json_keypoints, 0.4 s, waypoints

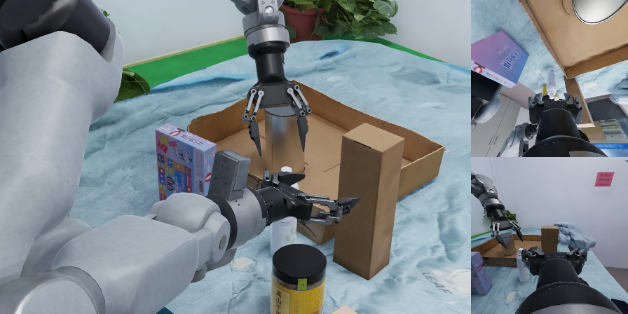R 377 -281 220, 98 6 -21, 7 -100 5, 101. L 439 -108 186, -31 -56 -77, 87 -49 1, 75. Camera -332 -904 809, 56 66 -50, 77 -64 0
{"right": {"points": [260.0, -288.9, 244.7, 372.6, -220.9, 216.9, 381.6, -341.9, 222.6]}, "left": {"points": [476.0, -40.3, 278.4, 480.6, -131.4, 187.1, 397.9, -84.8, 185.8]}}

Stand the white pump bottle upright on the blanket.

{"right": {"points": [292.8, -280.3, 264.5, 405.2, -209.3, 244.0, 416.0, -330.3, 243.7]}, "left": {"points": [452.8, -76.0, 227.7, 455.9, -166.0, 135.7, 374.7, -119.5, 135.0]}}
